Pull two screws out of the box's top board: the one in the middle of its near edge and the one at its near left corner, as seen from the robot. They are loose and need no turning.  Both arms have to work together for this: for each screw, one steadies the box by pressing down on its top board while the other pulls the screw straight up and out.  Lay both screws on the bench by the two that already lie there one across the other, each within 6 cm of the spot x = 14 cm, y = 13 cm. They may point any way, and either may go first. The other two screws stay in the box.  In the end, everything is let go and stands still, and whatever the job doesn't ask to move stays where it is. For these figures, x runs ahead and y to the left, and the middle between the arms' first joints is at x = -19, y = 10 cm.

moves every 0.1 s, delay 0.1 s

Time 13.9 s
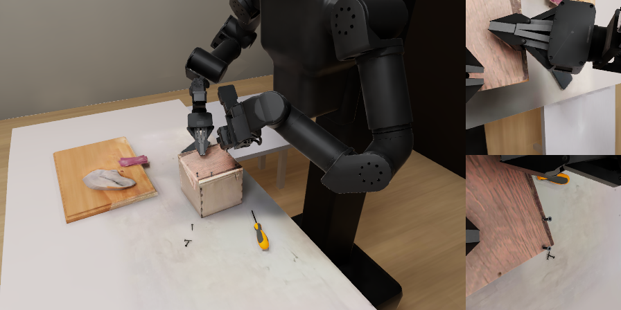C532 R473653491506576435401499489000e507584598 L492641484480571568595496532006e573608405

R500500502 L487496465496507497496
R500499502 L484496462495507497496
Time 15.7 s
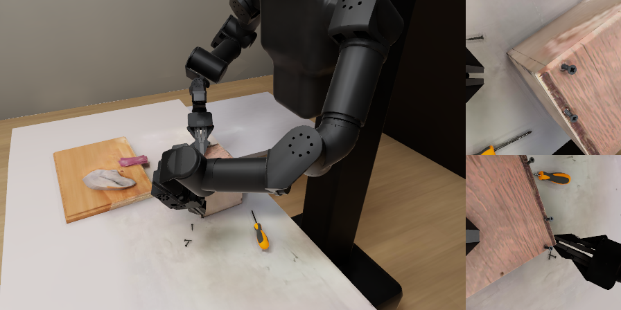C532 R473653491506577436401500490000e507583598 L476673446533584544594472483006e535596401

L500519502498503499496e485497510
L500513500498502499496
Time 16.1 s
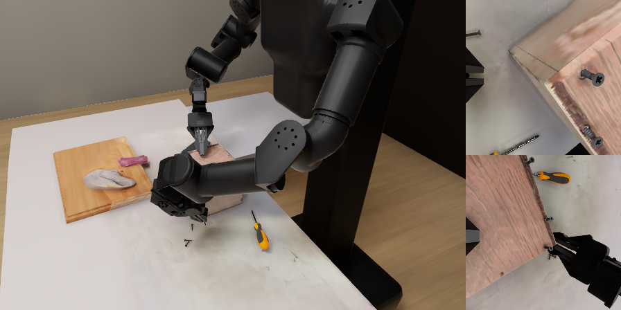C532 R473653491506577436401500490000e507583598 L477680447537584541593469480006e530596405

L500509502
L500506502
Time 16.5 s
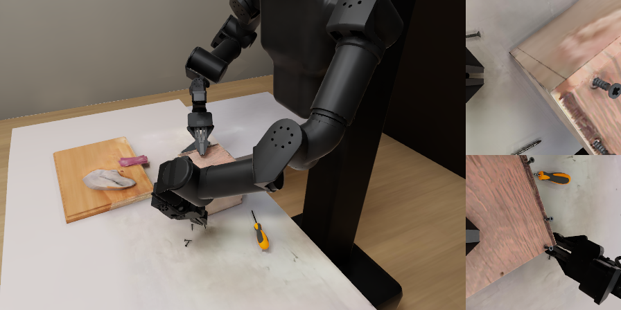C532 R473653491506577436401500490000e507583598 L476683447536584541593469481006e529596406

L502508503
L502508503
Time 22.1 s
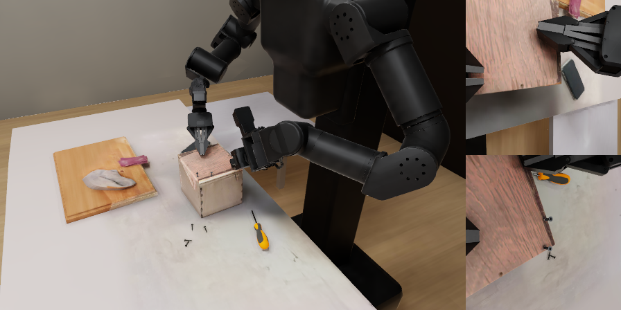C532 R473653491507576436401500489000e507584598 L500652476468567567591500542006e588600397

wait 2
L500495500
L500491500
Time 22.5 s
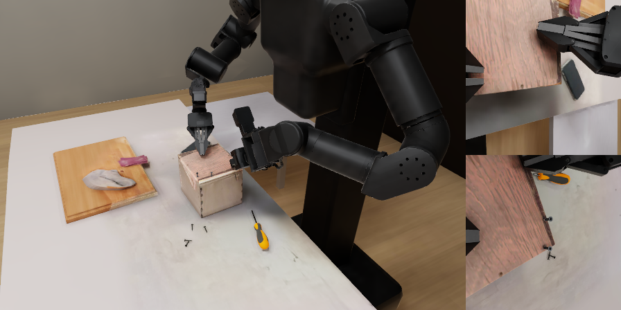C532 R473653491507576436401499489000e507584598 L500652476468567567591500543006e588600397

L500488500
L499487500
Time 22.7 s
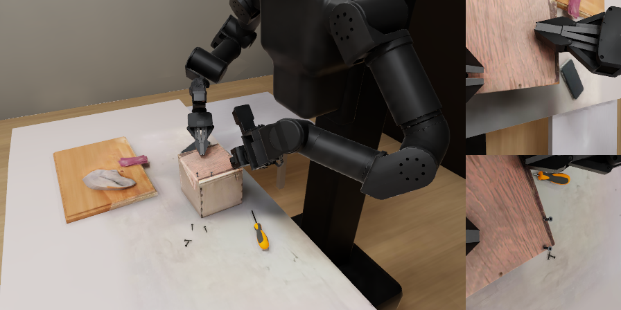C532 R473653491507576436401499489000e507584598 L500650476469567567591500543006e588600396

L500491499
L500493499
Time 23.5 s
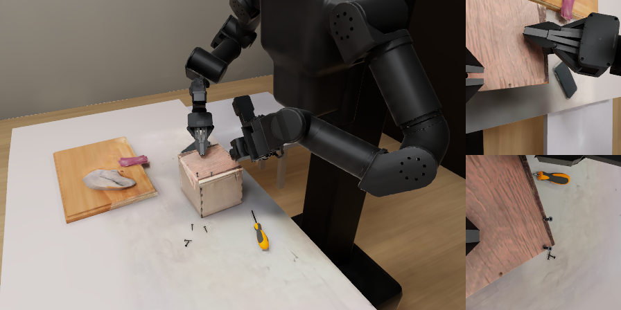C532 R473653491507576436401499489000e507584598 L499644476468567567591500543006e587599396

hold
hold
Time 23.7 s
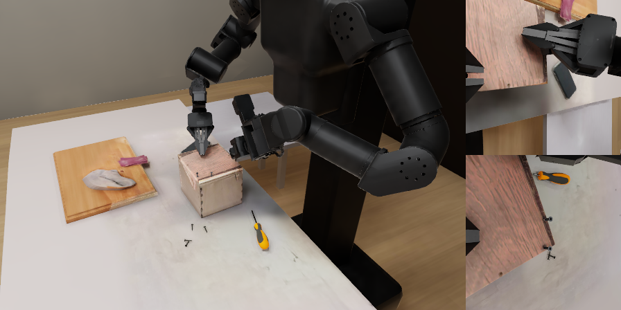C532 R473653491507576436401499489000e507584598 L499644476468567567591500543006e587599396

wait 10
L495499491499502499496
L490499482498505497496
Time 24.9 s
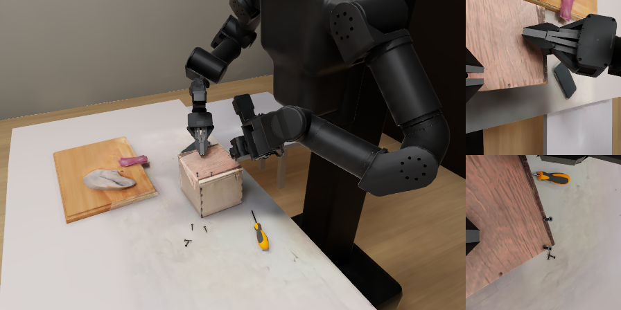C532 R473653491507576436401499489000e507584598 L500643476470567567591500542006e587599395

L483499471496507497496
L480499467495508497496
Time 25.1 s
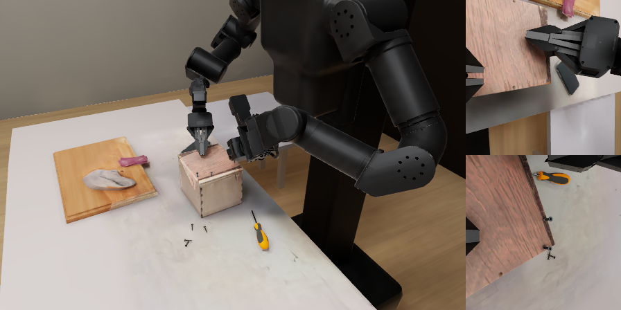C532 R473653491507576436401499489000e507584598 L498643472475569568593497537006e583598393

L480499469495507497496
R500496501 L478500470495507497496
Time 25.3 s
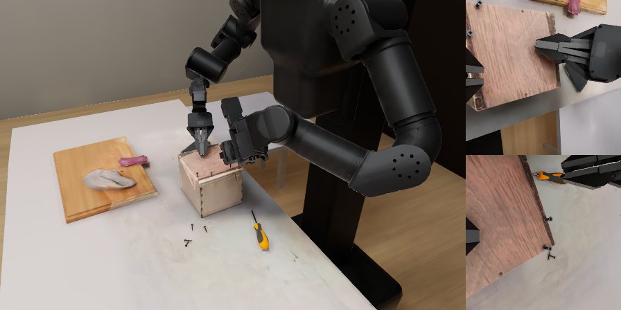C532 R473653491507576436401499489000e507584598 L494643466481572567595496532006e578597390

R500490501 L477502470495509496496
R500486501 L475503470495509496496
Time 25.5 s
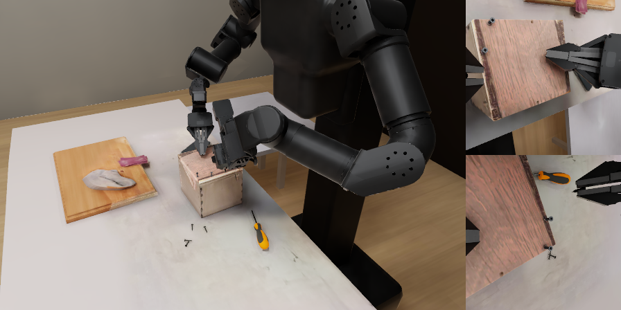C532 R473652492506577436401500490000e507583598 L491643460487574565596494526006e573596387

R500488499 L483502481497505498496
R500487503499499500516 L482506484497505498496
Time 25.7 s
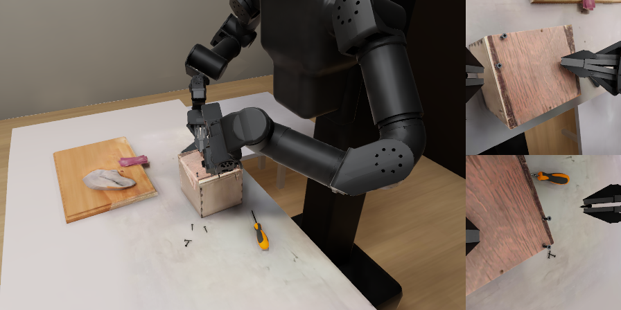C532 R473650492506577436400500490000e507582599 L486643454493577564597492521006e567594386

R500483507500499500516 L479511482497508496496
R499481510500500500514 L472512476495509495496
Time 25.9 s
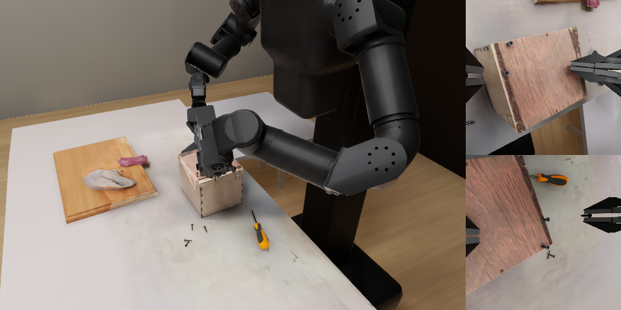C532 R473648493507577436401500490007e507581600 L483645451498578563598490516006e562594386

R500487506 L482507485497505497496
R500486508499500500521 L483513489497506498496
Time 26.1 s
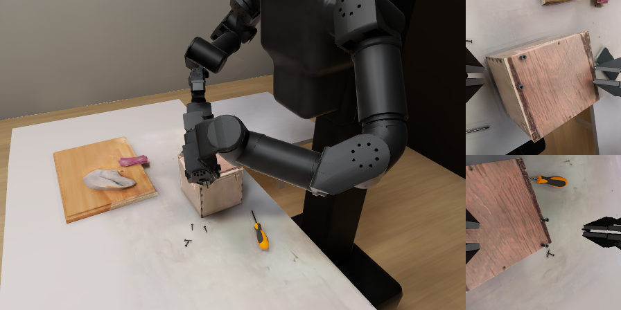C532 R473645495506577437400500490015e508579601 L479647447504580561599487511006e556593386

R500481512499499500520 L483523487496510495496
R499480513499499501514 L481524486495509495496
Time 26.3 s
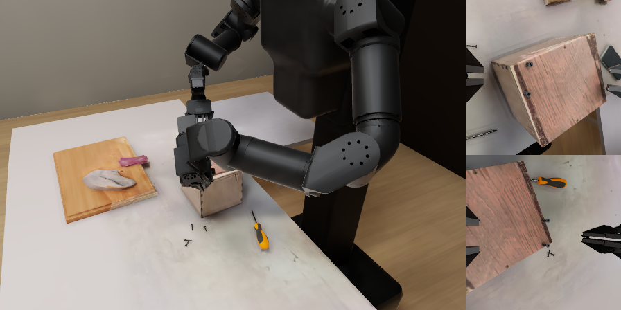C532 R473643497507577436400501491027e509577603 L476650445509580559599485506006e551593387

R499483511500499501518 L488528492495509495496
R500484510500499500515 L495534497495510495496
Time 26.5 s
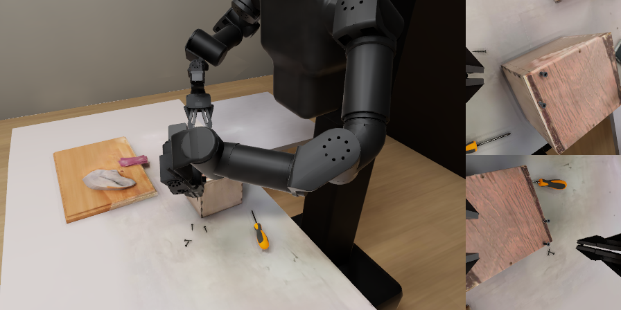C532 R472639500506577436400500490037e511574605 L472655442515582555598482500006e545592389

R499484509499500500510 L499536500495510494496
R500490504 L501536501496509495495
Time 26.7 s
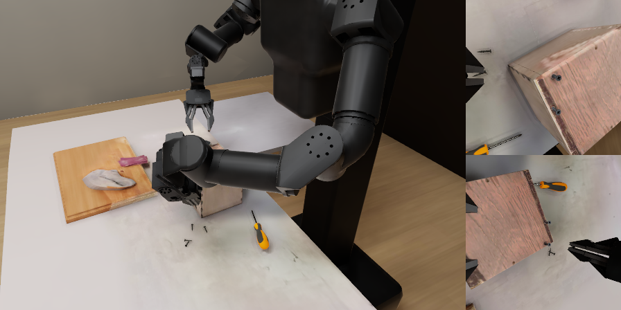C532 R472637502507577437401500490048e512572606 L472661442522583551597478493006e539593393

R501495500 L503536503496509495496
R501497498 L505533503496507495495
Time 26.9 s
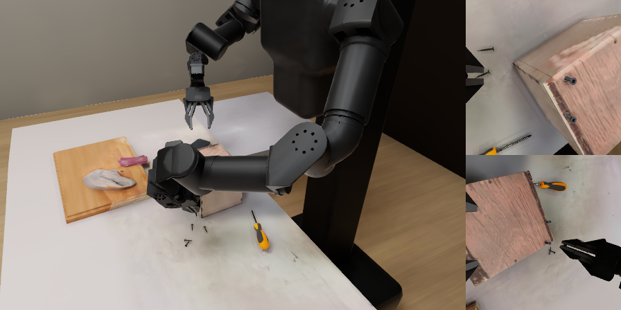C532 R472636503506577437400500491049e514571606 L472668442528584547596475488006e535593397

R501497498 L504527504497506496495
R501497498 L503522503497505498495
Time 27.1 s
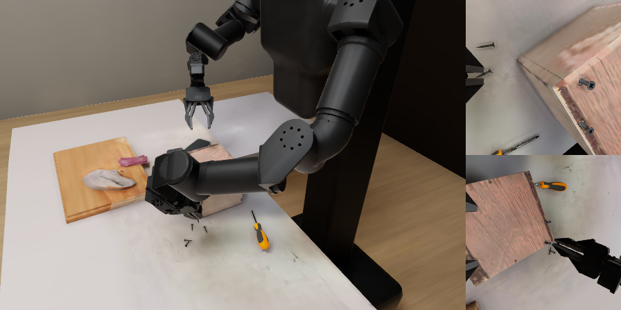C532 R472636503506577437400500490049e514571606 L473675443533584544594471484006e531594401

R501497498 L502515502498503499495
R501497498 L501512502
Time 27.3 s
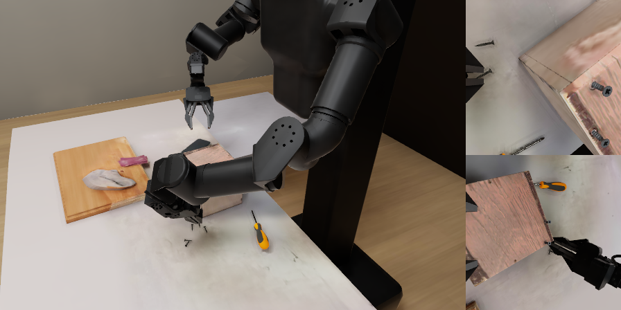C532 R472635503506577436400500490049e514571606 L473678443535584541593470481006e529594404

R501498499 L501512501
L502511502
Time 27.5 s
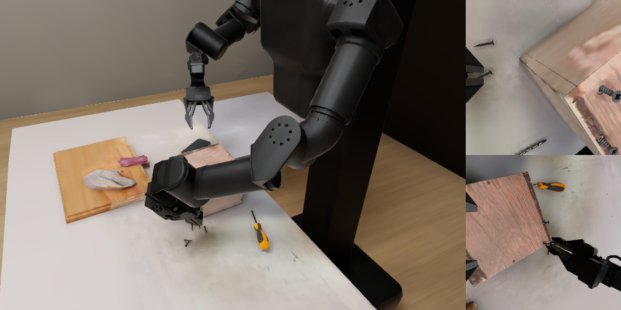C532 R472635503506577436400500490049e514571606 L473680443536584541593470481006e528594405

L502507502
L502507503
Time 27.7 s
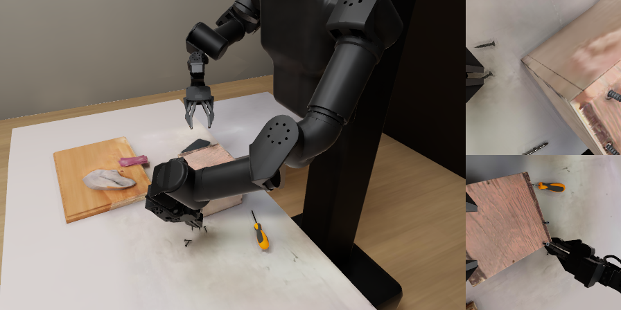C532 R472635503506577436400500490049e514571606 L473682443536584541593470481006e527595406

L502508503
L503509503
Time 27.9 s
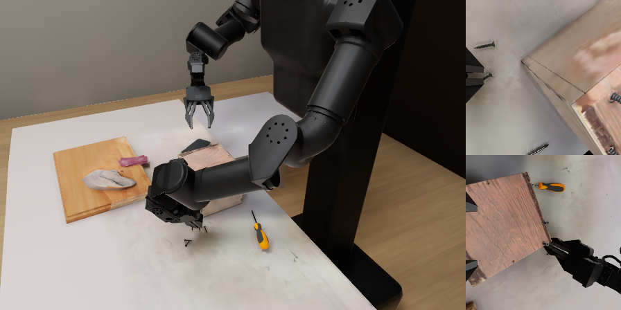C532 R472635503506577436400500490049e514571606 L473683443535584541593470481006e527595407

L503510503
L503508503
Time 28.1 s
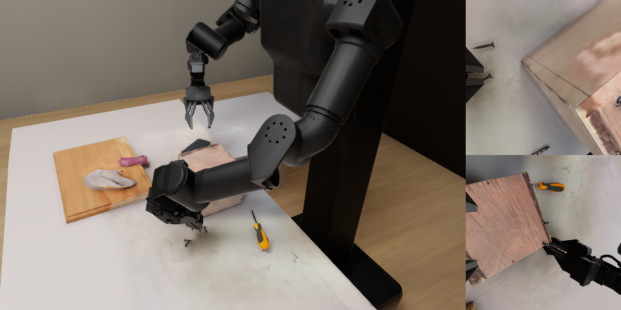C532 R472635503506577436400500490049e514571606 L473684443535584541593470481006e526595408

Re495497501 L503505502500500499520e496498501
Re495497501 L502503502500500500520e497497499
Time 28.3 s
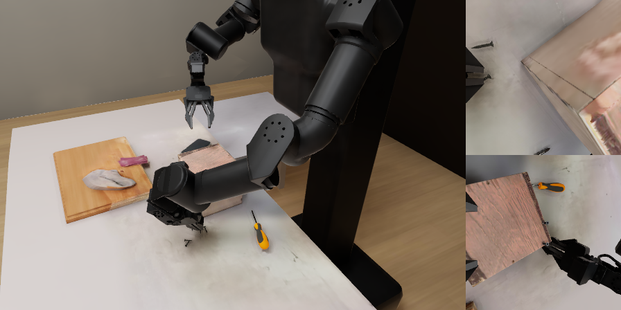C532 R472635503506576436400500490049e514571606 L474685444536584541593469481007e526595409

L500501499499501500515
hold
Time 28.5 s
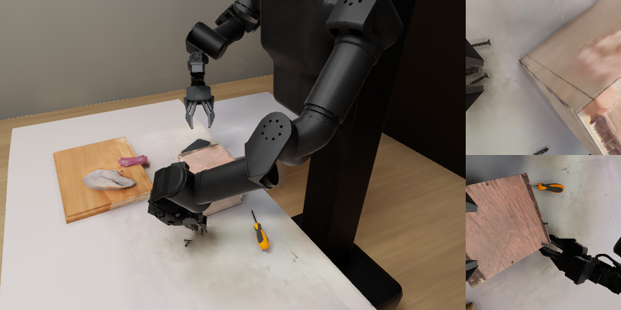C532 R473635502507576436401500490049e513570607 L474686444536584541593469481022e525594409

hold
hold
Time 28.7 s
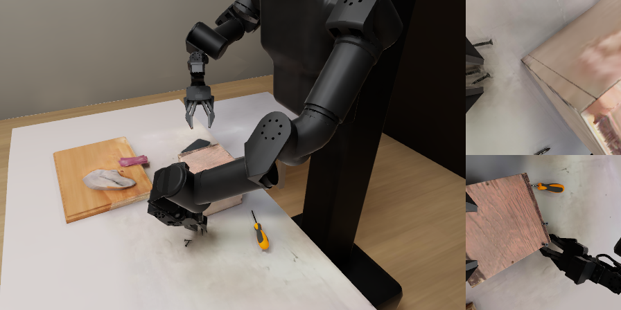C532 R473635503507576436401500490049e513570607 L474686444536584541593469481023e525594409

hold
hold
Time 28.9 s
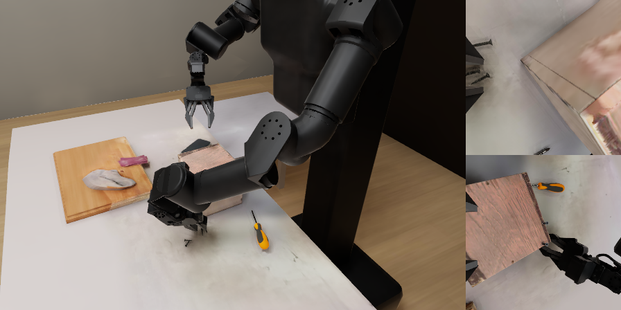C532 R472635503506576436401500490049e513570607 L474686444536584541593469481023e525594409

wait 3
L498490498
L497479496
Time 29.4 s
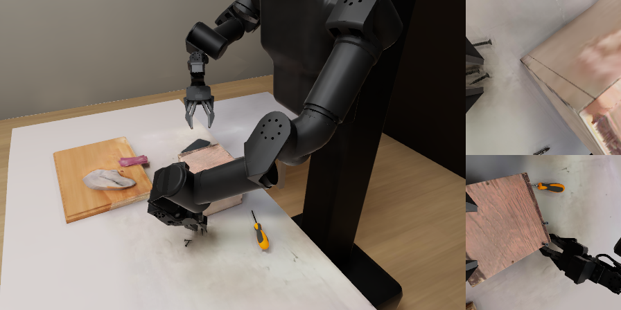C532 R472635503506576436401500490049e513570607 L474685444536584541593469481023e525594408

L493469491500500500508
L489464488500500501508
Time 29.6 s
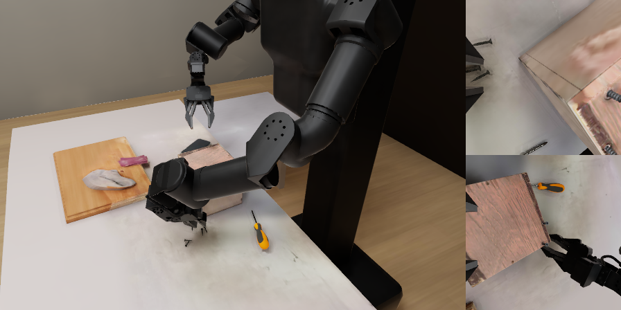C532 R472635503506576436401500490049e513570607 L474681443537584540593468481025e526593405

L485459484500500501518
L483456482500500501514
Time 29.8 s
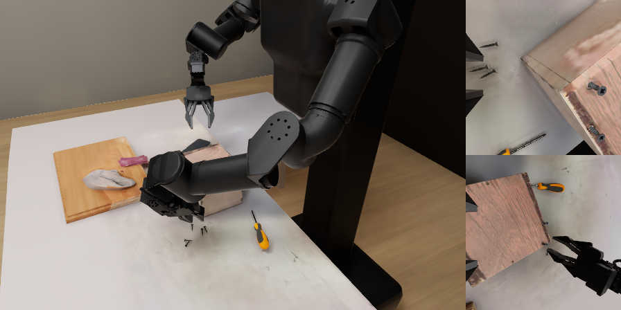C532 R472635503506576436401500490049e513570607 L472673441537584540593469481032e527591401

L485463484500499501516
L488471487500499501509
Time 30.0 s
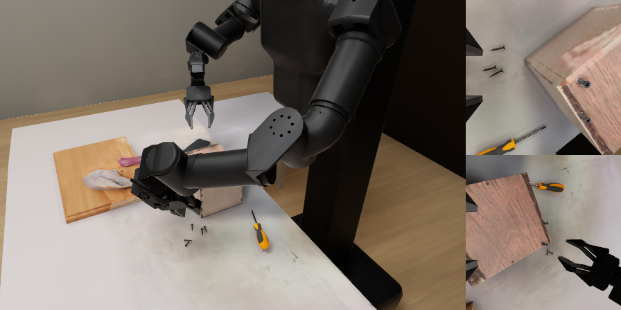C532 R472635503506576436401500490049e513570607 L468665438536584541593469481043e526588398

L494486493500500500505e496489492
L497495497e496493496
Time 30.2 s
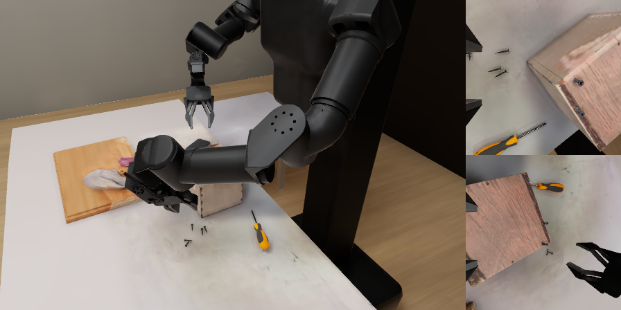C532 R472635503506576436401500490049e513570607 L466660436536584541593469481049e526586396

L501500497
L501501498
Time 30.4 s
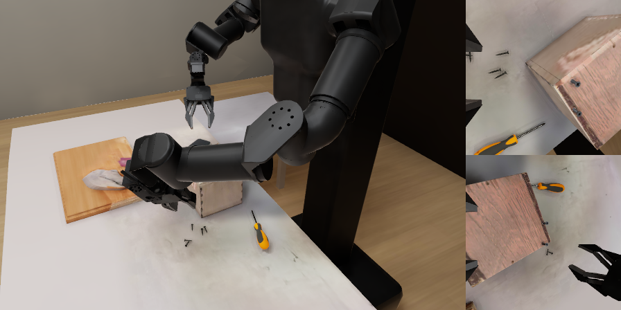C532 R472635503506576436401500490049e513570607 L466659436536584541593470481049e525585396

L501501498
hold
